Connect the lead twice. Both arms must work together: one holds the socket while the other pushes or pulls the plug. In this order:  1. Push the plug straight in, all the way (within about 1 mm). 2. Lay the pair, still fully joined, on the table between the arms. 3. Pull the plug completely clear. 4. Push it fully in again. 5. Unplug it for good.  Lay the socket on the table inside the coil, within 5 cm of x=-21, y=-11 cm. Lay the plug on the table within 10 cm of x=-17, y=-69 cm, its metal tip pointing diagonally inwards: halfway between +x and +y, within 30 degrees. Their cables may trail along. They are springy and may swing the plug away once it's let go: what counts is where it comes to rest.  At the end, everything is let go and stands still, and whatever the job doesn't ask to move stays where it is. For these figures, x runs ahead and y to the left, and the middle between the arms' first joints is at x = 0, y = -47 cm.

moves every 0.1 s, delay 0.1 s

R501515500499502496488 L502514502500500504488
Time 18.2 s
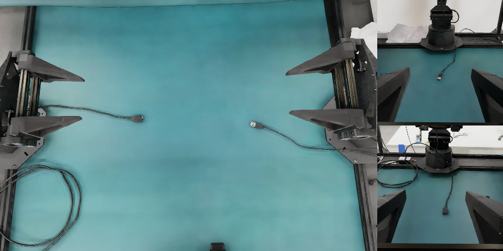C578 R540594284400504496496497600057 L456602285600499502502500400056

R503531500499503493488 L504528503500501507488
R503539499497504491492 L505536505501500509492
R502529497496503493500 L504525506502500507500
R501517498496503495500 L502513503502500504500
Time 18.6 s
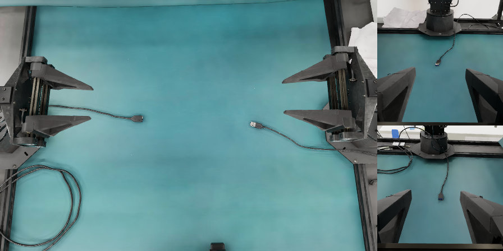C578 R541603285401510500499495600046 L457610285600507501501498400045

R501523500496504494500 L502517504502500505500
R502535500496504491500 L504529505501500508500
R503543500497505489500 L505537507501500510500
R504545499498505488500 L505538507501500510500
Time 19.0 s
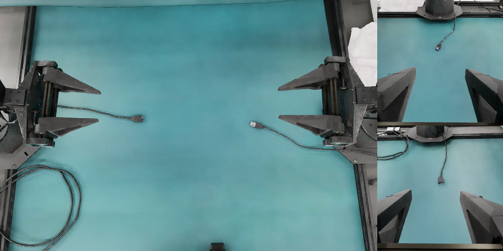C578 R542612285402518504504499600045 L458618286599515500501499400044

R504545499498505488500 L505538507501500510500
R504542499498505489500 L504535506501501510500
R504542500499505489500 L504536506500501511500
R504543499499505488500 L504537506500500511500
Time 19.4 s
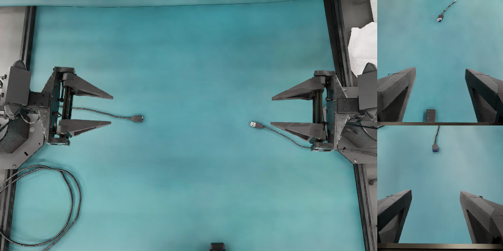C578 R543627285405531509510501599045 L460631288596528500500500400044

R504538500499504490500 L504532506500500509500
R504538499499504489500 L504530506501500510500
R505539499499505488500 L505531508501500511500
R504533499500504490500 L506524506501501508500
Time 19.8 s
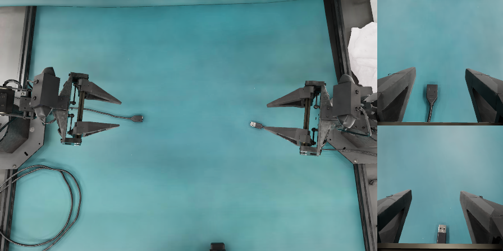C578 R544641285411544514517502599045 L460645289590543499499499400044

R504529499500503491500 L506520506501501507500
R503525499499503492500 L506517506501501507500
R502522498499503492500 L506514506502500506500
R501517498499502494500 L506512506501500505500
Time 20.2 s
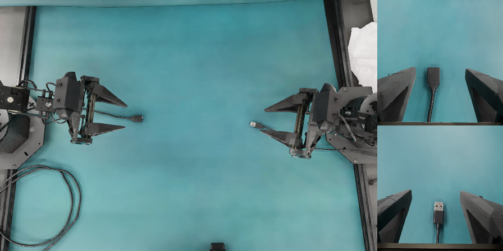C578 R546653286419556519523500597045 L461655290584554497498499400044

R499509497499501497500 L505505504
R499507497499501497500 L504503504501500502500
R499507497499501496500 L504503505501499503500
R499507497499501496500 L504504505501499504500
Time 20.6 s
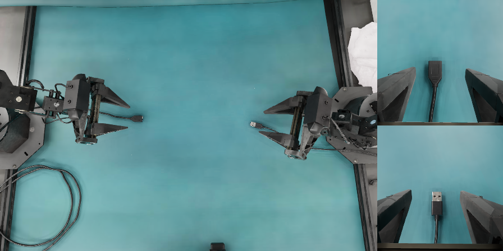C578 R547656286423560521525499597045 L462658290582558497497499400044

R499507497499501496500 L504503503501500503500
R499507498499502496500 L504503503501500503500
R500507498499502496500 L505503503500500503500
R499505498499501497500 L504502502
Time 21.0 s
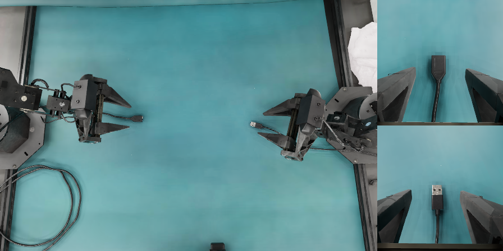C578 R547660286427565522528499596045 L462660291578563498498499400044

R499502498 L503499502
R499500498 L504496502
R498499498 L504495502
R498498499 L504495502
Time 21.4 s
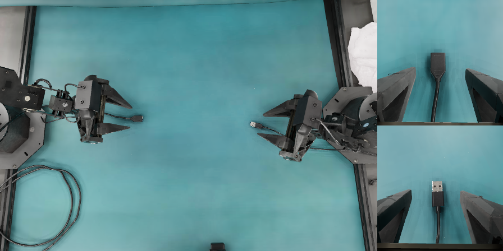C578 R547661285429567522529499596045 L462662291576564497497498400044

R498498499 L504494502
R498498499 L504494502
R498498498 L503495502
R498498499 L503495502
R498498499 L503495502
R498498499 L503495502
R498498499 L503495502
R498498499 L503495502
R498498499 L503495502
R498498499 L503495502
R498498499 L503495502
R498498499 L503495502
R498498499 L503495502
R498498499 L503495502
R498498499 L503495502
R498498499 L503495502
L503495502
L503496502
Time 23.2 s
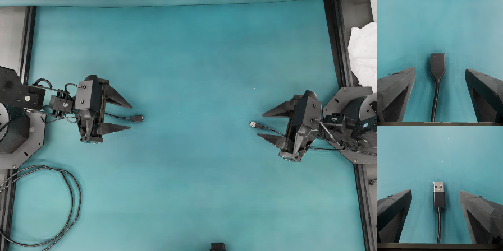C578 R547661285428566522528499596045 L462661291577564497497499400044

L502496502
L501497501
L502497501
L501498501
hold
R500502502500499500487 L508501502500500500488
R499504503500498500487 L514503502500499500488
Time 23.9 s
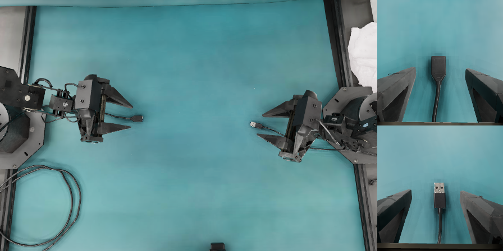C578 R547660285428566521527499596040 L463661291577564497497499400040

R501506504500499500493 L512503502500499500492
R503511504 L508507500
R505514503501499498500 L506510499
R505514504 L505510498
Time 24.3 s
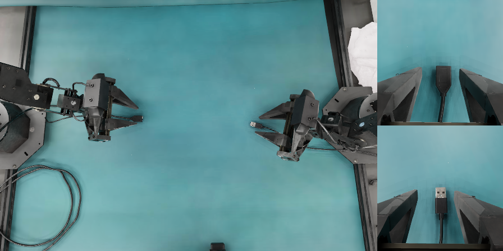C578 R545662285427565520526500596033 L466663293577564498499499400032

R505513504501499498500 L504509498
R506510503 L503505498
R506509503 L502504499
R506509503 L501505499
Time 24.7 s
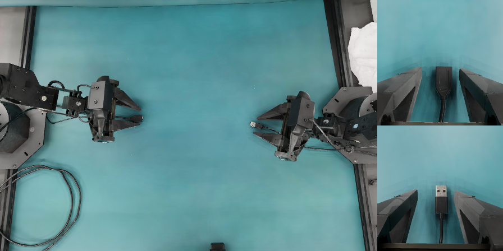C578 R545664285427565519525500597033 L467666292577564498499499400032

R506510504 L500507499
R506511503 L500507499
R506508504 L500504499
R506506503 L500502499
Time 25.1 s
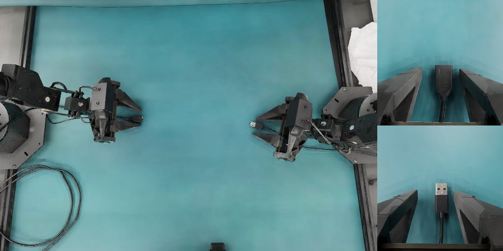C578 R545667285427565519525500597033 L467668292577564498499499400032

R506504503
R506503503 L499501499
R506503503 L499501499
R506503503
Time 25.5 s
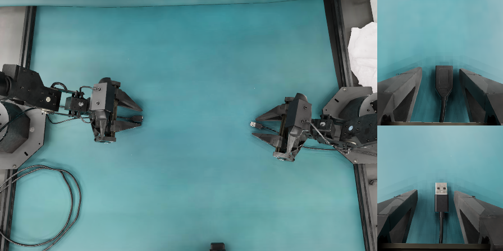C578 R545667285427565519525500597033 L468668292577563498499499400032

R506503503 L499501499
R506503503 L499501499
R506503503 L499501499
R506503503
R506503503
R507504503
R506503503
R506503503
R506503503
R506503503
R506503503
R506503503
R506503503
R506503503
R506503503
R506503503
R506503503
R506503503
R506503503
R506503503501500497494 L500501499500499500494
R507503503500500496494 L499501499500499500494
R507503504500500495500 L499501499
R506502504499500496500 L498501499
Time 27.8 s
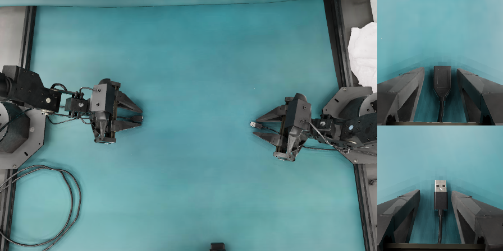C578 R546668285428567519524499597028 L468668292577563499499499400027

R506502503499500496500 L498501500
R505502502499500496500 L498501500
R504501502500500497500
R503501501
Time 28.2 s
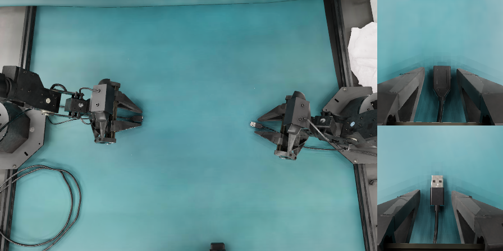C578 R547668286431571517524499597028 L468668292578563499499499400027

R502500501
hold
hold
hold
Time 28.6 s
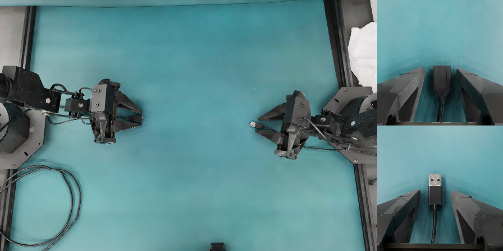C578 R547668286432571518524499597028 L468668292578563499499499400027

hold
R500501500500500499473 L498501500500500500473
R499501500500500499473 L498500499500501500473
R500501500500500500486 L499501499500501500485
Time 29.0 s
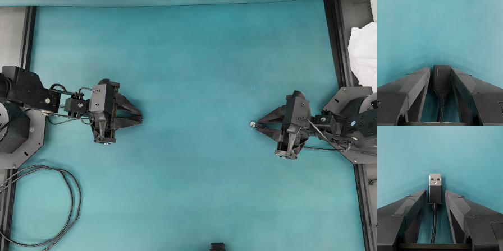C578 R547668286432571518524499597014 L467668292578563499499499400016

R500501501500501500488 L500500500500500500485
R500501501500500500488 L500500501500499500485
R501501501500501500488
R501501501
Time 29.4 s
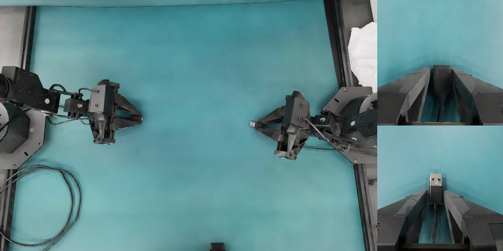C578 R547668286432571518524499597013 L467668292578563499499499400016

R501502501
hold
R501496500 L500495501
R501491500 L500490501
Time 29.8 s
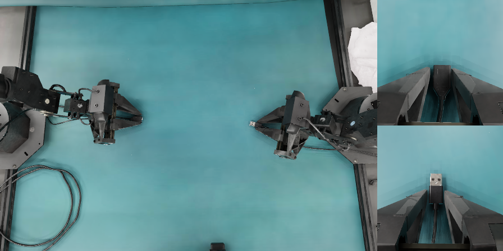C578 R547668286432571518525499597013 L467668292577563499499499400016

R498483498507499499490 L502482499493500500490
R497479497515498498490 L504475498487500499490
R494477494519498497490 L509472498484500498490
R492477493520499498490 L513470498484501498490
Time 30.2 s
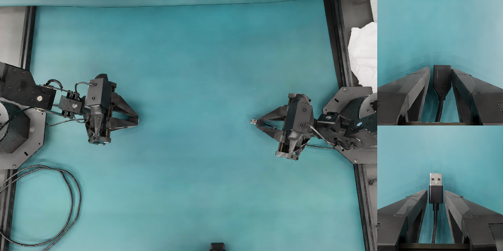C578 R546661286433569528520481596013 L466663290576564490501483401016

R488477492520500498490 L516471494484502498490
R486478491521499498490 L518470492485502497490
R483480489522499498490 L521471490484502496490
R481480487522498498490 L522472489484501496490
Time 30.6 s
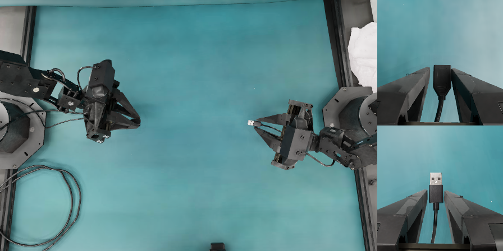C578 R541653284434561543517456588013 L469656285576561476501462408016

R479481486522498498490 L523473490483500497490
R478482486522498498490 L524474489483500497490
R476483486523498498490 L525476489482500497490
R476484485523497498490 L525478488482500498490
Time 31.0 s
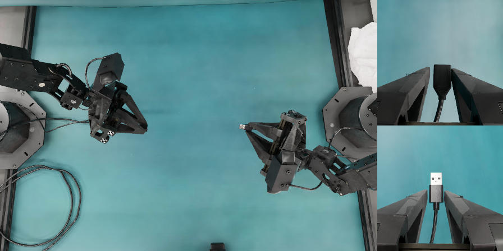C578 R534647280435550557512432573013 L475649280577553464502442419016

R475485485522497498490 L525480488482500498490
R475485485522497499490 L526481488482500497490
R475486485522497499490 L526482488481500497490
R475487486523496499490 L526482489481500497490
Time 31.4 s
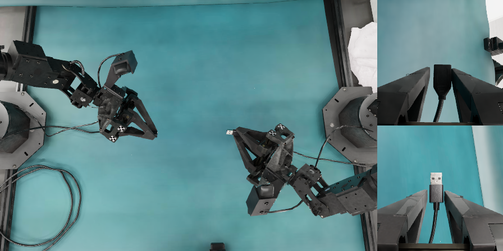C578 R527643276435537566507416554013 L481645276577545455503427432016

R476489486522496499490 L525483490481500498490
R477489487522496499490 L525484491481500498490
R484491491514497501490 L518487494488500497490
R486492493514497501490 L517488496488500497490
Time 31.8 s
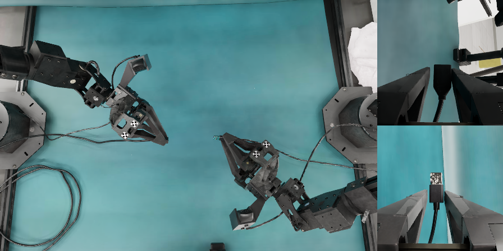C578 R519639273433521571502405530013 L487642272577534446504413450016

R486493493515497500490 L518488497487499497490
R487493494513497500490 L517489497488499497490
R488494495512498500490 L515489498489500497490
R489495498512498501490 L514490499489500497490
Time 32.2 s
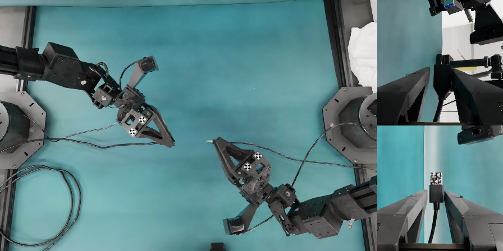C578 R515638270431510571499401514013 L491641270578526443504407463016

R489494499513498501490 L514490499489500497490
R491495499510499501490 L512490500491499497490
R491495499512499500490 L513490500490499497490
R491495499515498500490 L513490500487500497490
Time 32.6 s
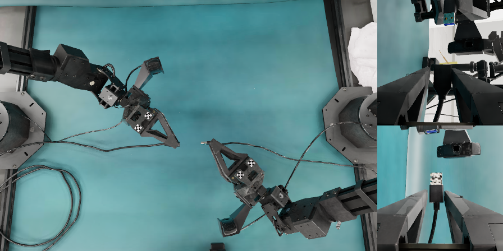C578 R512637270430501571497400499013 L494641269578519440504403475016

R492495500514498500490 L512490500488500497490
R495495500508498501490 L509491501493500497490
R497496500503499502490 L507491502497500496490
R498496500 L506491502499500497490
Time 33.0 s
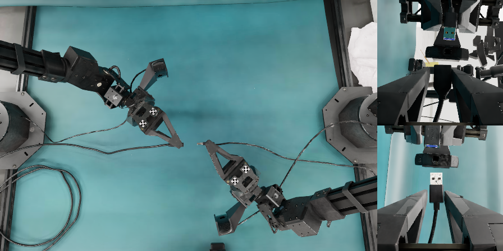C578 R510637269428493569496401485013 L495641269578512439505401487016

R499497500 L506491502500499497490
R499496501 L506491502500499497490
R499496501 L506491502501500497490
R498496501 L505492501501500497490
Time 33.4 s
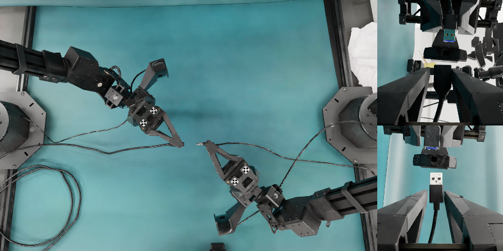C578 R510637269428492569496401484013 L496640269578511439505401488016

R498496501 L505492501501500497490
R499496500 L505491501501500497490
R499497501 L505491501501500497490
R499496500 L505491501500500497490
R499496500 L505491501500500496490
R499496500 L505491501500500496490
R499496500 L505491501500500497490
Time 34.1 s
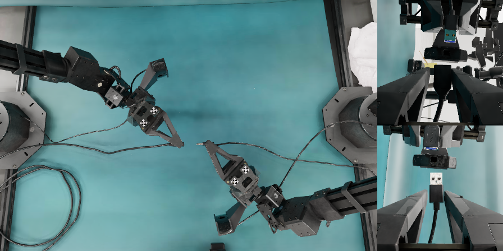C578 R510637269428492569496401484013 L496640269579511439504401488016

R499496500 L505492501501500497490
R499497500 L505492501501500497490
R499497501 L505492501501500497490
R499498501 L505491501501500497490
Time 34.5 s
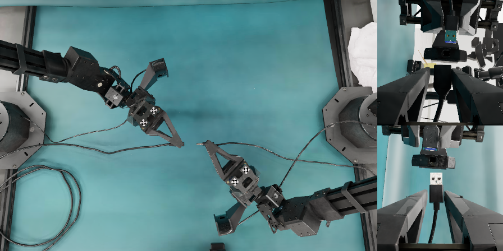C578 R510637269428491569496401484013 L496640269579511439505401488016

R499498501 L505491501501500497490
R499498500 L504492501
R499498500 L503493500
L503493500
L503493500
L503493500
L503493500
L503493501
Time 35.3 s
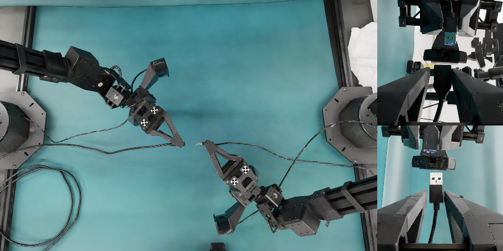C578 R510636269428491569497401484013 L496640269579511439504401487016

L502494501
L501495500
L501496500
L501496500
R497500500 L501496500
R494500501 L501496500
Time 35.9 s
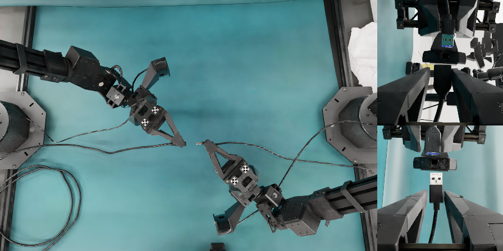C578 R510636270428491569497401484013 L497640269579511439503401487016

R495501501 L501496501
R496502501 L500496500
R496503499 L500497500
R495503499
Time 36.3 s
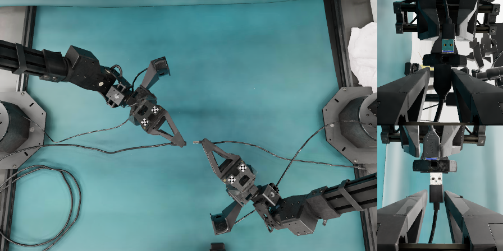C578 R508636270428491569499401485013 L497639269579510439502401487016

R494504499
R494505500
R494505499
R496505499
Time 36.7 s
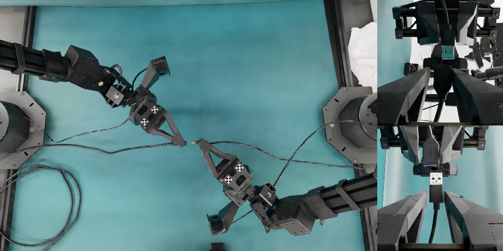C578 R506635270428491569499401486013 L497639269579510439502401487016

R498504500
R500505499
R500505500
R500505500
R500505500
R500505500
R500505500
